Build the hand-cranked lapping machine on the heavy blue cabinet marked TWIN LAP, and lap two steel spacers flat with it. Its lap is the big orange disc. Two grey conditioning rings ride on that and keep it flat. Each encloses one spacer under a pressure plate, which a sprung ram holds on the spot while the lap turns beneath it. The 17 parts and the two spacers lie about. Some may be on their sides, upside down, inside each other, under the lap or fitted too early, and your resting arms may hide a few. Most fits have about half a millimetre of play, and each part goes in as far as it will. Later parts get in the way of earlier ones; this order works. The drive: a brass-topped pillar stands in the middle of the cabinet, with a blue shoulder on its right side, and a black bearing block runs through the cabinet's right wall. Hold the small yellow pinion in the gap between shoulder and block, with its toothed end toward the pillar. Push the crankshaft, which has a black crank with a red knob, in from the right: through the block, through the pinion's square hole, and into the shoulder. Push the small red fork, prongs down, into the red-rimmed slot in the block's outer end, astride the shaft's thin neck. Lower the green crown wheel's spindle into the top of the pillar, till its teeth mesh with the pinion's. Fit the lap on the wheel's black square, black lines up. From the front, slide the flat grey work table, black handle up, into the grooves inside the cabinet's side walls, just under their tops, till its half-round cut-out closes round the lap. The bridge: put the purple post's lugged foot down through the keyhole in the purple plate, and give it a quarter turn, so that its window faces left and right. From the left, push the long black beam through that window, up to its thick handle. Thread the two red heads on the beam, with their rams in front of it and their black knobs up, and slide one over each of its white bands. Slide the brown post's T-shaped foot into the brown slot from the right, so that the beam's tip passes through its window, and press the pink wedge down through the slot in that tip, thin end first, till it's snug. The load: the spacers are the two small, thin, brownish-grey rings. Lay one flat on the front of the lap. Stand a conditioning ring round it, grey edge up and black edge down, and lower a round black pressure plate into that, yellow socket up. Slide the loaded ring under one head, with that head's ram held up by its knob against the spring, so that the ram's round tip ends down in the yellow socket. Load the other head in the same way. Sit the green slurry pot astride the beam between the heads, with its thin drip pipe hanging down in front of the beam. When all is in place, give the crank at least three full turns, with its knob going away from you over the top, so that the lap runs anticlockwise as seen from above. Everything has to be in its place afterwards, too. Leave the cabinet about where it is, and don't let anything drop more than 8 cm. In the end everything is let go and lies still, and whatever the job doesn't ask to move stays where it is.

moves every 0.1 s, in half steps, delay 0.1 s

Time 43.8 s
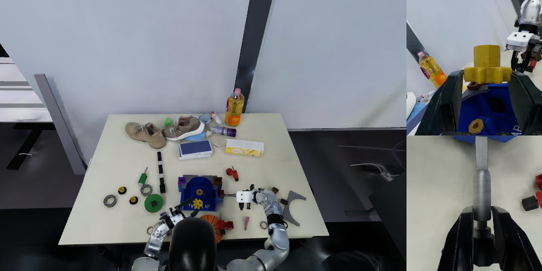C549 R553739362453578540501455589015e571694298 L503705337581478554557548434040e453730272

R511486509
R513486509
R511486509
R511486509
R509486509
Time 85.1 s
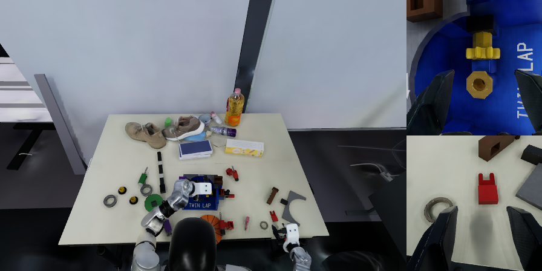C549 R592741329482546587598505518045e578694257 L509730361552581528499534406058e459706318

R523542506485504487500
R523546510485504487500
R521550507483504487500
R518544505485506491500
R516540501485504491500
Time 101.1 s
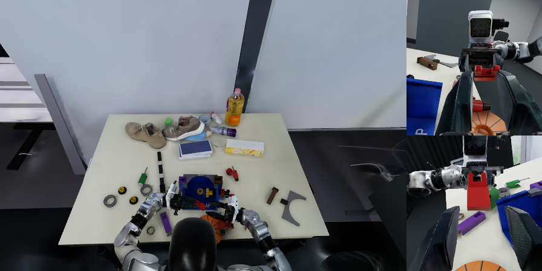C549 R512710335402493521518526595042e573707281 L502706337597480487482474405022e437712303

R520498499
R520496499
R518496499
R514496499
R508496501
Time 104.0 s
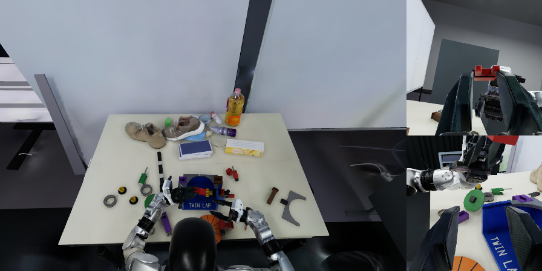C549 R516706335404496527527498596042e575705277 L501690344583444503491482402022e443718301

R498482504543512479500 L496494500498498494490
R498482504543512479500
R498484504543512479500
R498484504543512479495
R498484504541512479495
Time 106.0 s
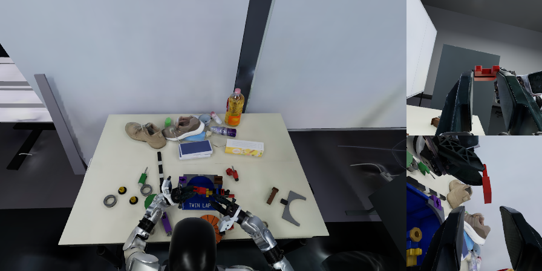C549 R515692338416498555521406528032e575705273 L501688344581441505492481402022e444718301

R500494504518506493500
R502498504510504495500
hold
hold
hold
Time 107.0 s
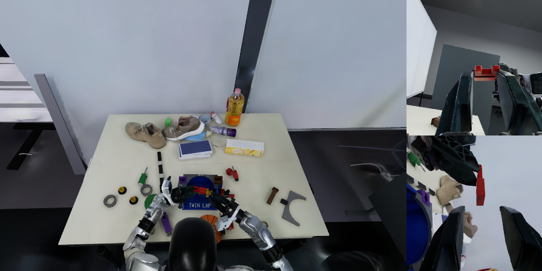C549 R514690339418495557517403517032e575706275 L501688344581441505492481402022e444718301

R480506524500504500500
R483508519
R485504515
R483502511
R485502511
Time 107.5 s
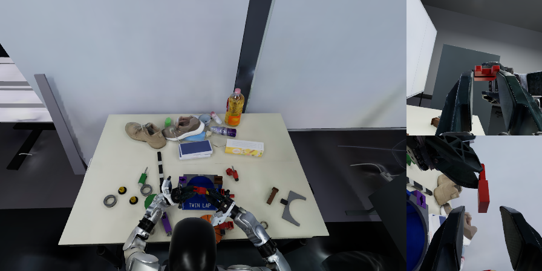C549 R510691343419495558518403516032e573708280 L501688344581441505492481402022e444718301

R489504509
R490504507
R488502507
R490502507
R494502504
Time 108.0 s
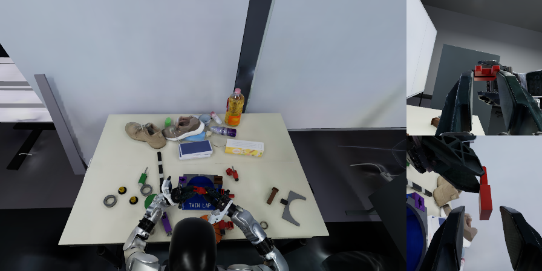C549 R508691345419495558518403516032e571709282 L501688344581441505492481402022e444718301

R498502502500500498468
R498500500500500500468
R498500500500500500482
R498504498498498498493
R498504500498498498493
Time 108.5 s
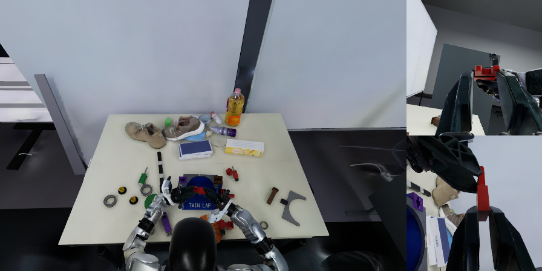C549 R508690346419494559519403516008e571709283 L501689344581441505492481402022e444718301

R498504498498498498493
R498504500
R498504500
R498504500
R498504500
R498504500
R498504500
R498504500
R498504500
R498504498
R498504498
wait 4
L502500500502500500520
L502500500502500500520
L500500500502500500516
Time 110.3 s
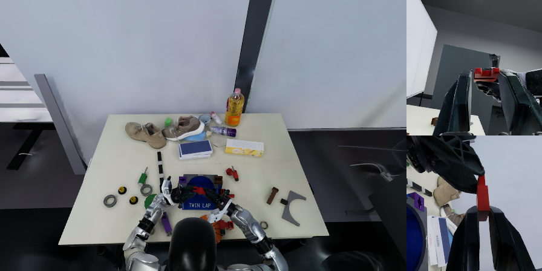C549 R507691345419497558517403518008e571709283 L501688344580441504492482402031e444718301

R502490502504502504493 L498506502
R502490502 L498506504
R502492502 L498506504
R502494502 L498506504
R502494502 L498506502
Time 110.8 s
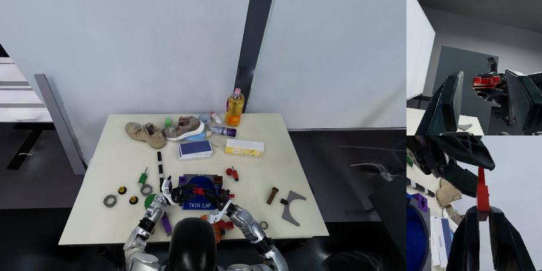C549 R507692345418497558517403518008e571709283 L501688344580440503491483402040e444718301

R502494502 L498506504
R502494502 L498506504
R502494502 L498506504
R502494502 L492512503
R502494502 L486516503
R502494502 L476522502
R502496500 L468526502
L468526502
L472522502
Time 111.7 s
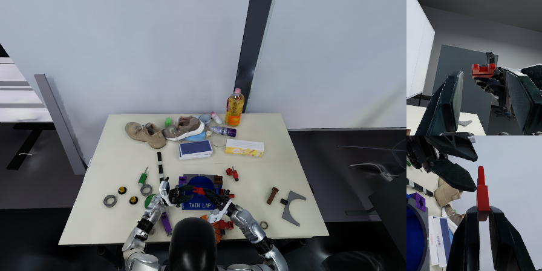C549 R507691345419496558517403517008e571709283 L498691343580441503491483402040e443719300

L480516503
L482514503
L482514503
L480516503
L480516503
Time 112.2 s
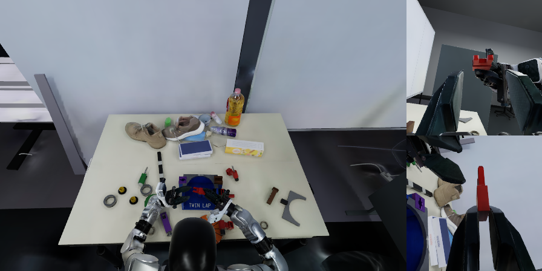C549 R507691345419495558518403517008e571709283 L495693343580440503491483402040e442719299

L482516503
L486512503
L490508503
L492506503
L494506502
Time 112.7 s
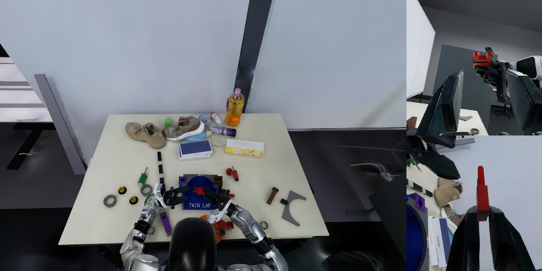C549 R507691345419495558518403517008e571709283 L492694343580440503491483402040e442719299

L494506502
L494506502
L494506502
L494506502
L494506502
L496504502
L498504502
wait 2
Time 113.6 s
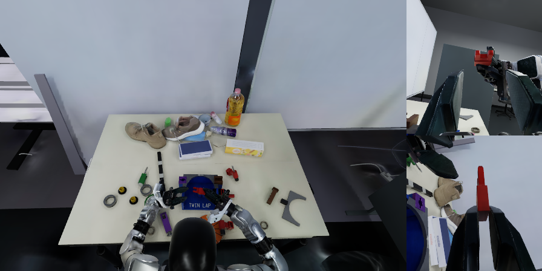C549 R507691345419496558517403517008e571709283 L492695344580441504492482402040e441719298

hold
hold
R508500501500500496493 L496500506498498504500
R516498503501498490493 L493502513496494506500
R535496508501498480493 L484502527491486513500
R547494511500496474493 L478502536489480515500
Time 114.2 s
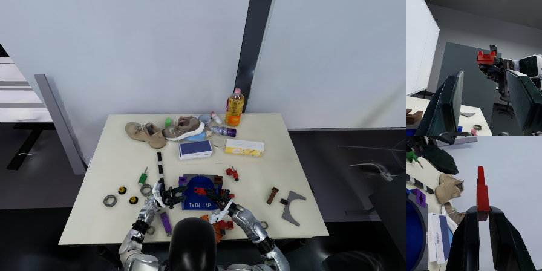C549 R509691346419499558512402516008e572707283 L491695345582443507495480402040e440718298

R557490512502496468493 L471504542487474521500
R563490514501494462493 L467506544486470523500
R559496516501494460493 L463508543486468525500
R553500516501494460493 L465508537484468525500
R543510517499494460493 L462508529486466525500
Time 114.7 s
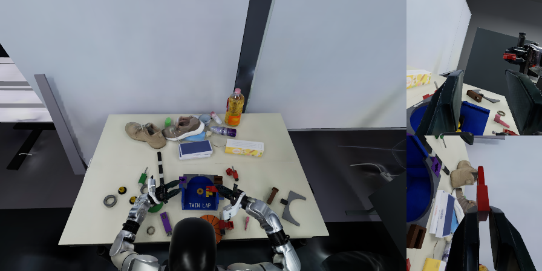C549 R521691349420522555483403515008e577696284 L484698354587461531520471406040e434714296

R539518517499494456493 L462510523486466527500
R533526520499496456493 L459510519486466525505
R533532520499498454493 L459508517488466525505
R530532520499498454493 L459508515486466525505
R530530520499496454493 L459508513488466527500
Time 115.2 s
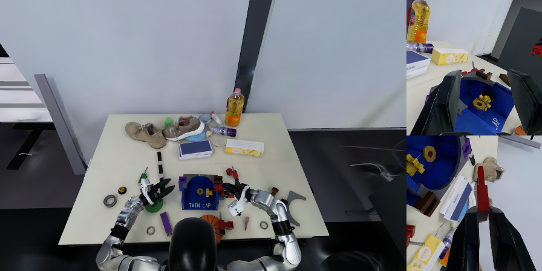C549 R528694352429547552451414512008e576689290 L475703359581484556549467420045e426708289

R528530520501496454493 L459508513488466527500
R528530520501496454493 L457510513486466527500
R530532520499498452493 L457508513486466527500
R528530520501498454493 L455512513486466527500
R526532520501498454493 L455512509488466527505
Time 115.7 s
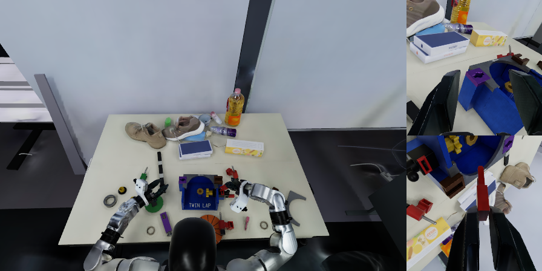C549 R533700356447569550424436508008e573685297 L466707362565509575574472439046e421701284

R524534520501496452493 L454512507488466527505
R518534523501496452493 L454512501488466527500
R512536523501496452493 L452514497486464527500
R502542522501498452493 L451518487486464529500
R494544523503498452493 L451518481486466529500e495484480
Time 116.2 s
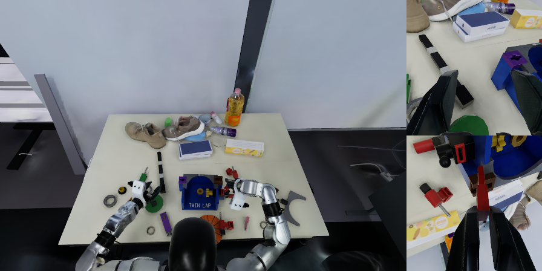C549 R536708360472583548406466503008e569683303 L456712362540530586591484463051e418695281

R487544521503498460493 L459514481490472525500e497492482
R489536519504498468493 L467508484493476519500
R491528517502500474493 L473506486495482514500
R495514512503502482493 L479500491499488510500
R495510510503502488493 L484498495501492508500
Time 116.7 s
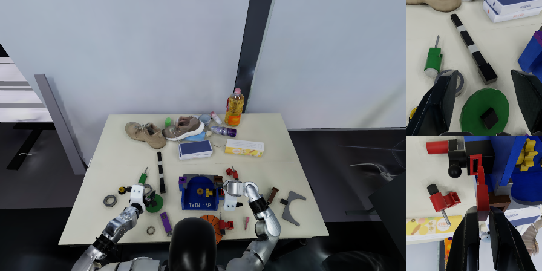C549 R533717363491587548400491500008e563686308 L449716357520542589598495480051e417693278

R499508510503502492493 L486498497501494508500
R495510508503500492493 L488498497500494506500
R496512506501500492493 L488498497498494506500
R494510506502500494493 L488498499500494506500
R498510506 L490500499500496504500
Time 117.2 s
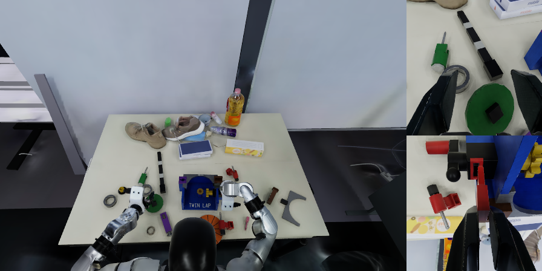C549 R532720364497587549400497499008e561687309 L448716356516543589599498484051e417693277

R500510504 L492498501
R500506504 L492496503
R496498504 L492496503
R498496504 L492496503
R498496504 L492496503
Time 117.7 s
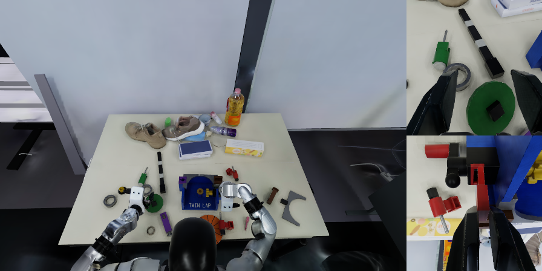C549 R532722364498587549400498499008e561688309 L447717356515544589599498484051e417692277

R498494504 L492496503
R498494504 L492496503
R498494504 L494496502
R498494504 L494498502
R500496504 L496500500
R500494504 L496500500
R500496502 L496500500
R500496502 L496498502
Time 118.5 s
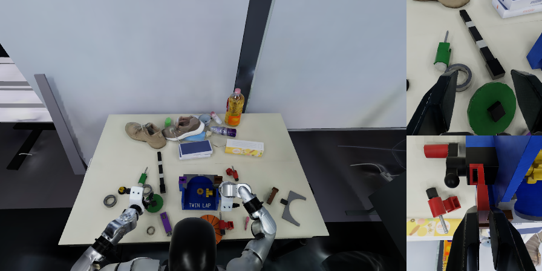C549 R532722364498587549400498500008e561688310 L447716356514544589599498485051e417692277

R500496502
R500496502
R500496502
R500496502
R500496502
R500496502
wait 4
R502500504502500498493
R504498506504500496493
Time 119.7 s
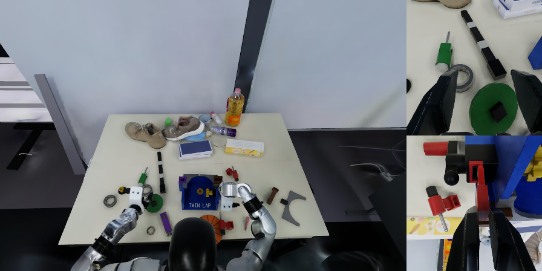C549 R532722365498587549400498500008e561688310 L447716356514543589599499485051e417692277

R505498508506500496493
R503498508508500497493
R500498506
hold
hold
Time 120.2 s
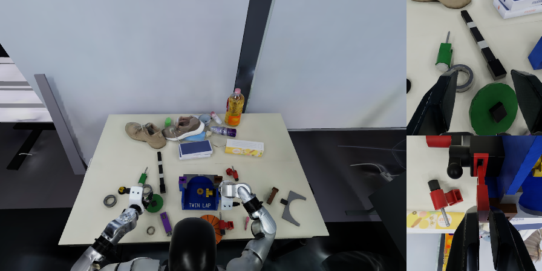C549 R532721366501585553400501500008e561688310 L447716356514543589599499485051e417692277

hold
hold
R502504498496502502493
R502504496494502502493
R502508496494502502493
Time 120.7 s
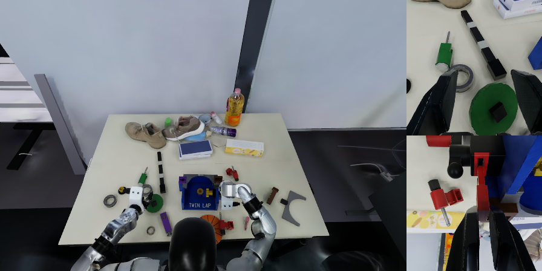C549 R533721366501585553400501501008e561688310 L447716356514543589599499485051e417692277

R496508496
R496510498
R498514498
R500516500
R500516500
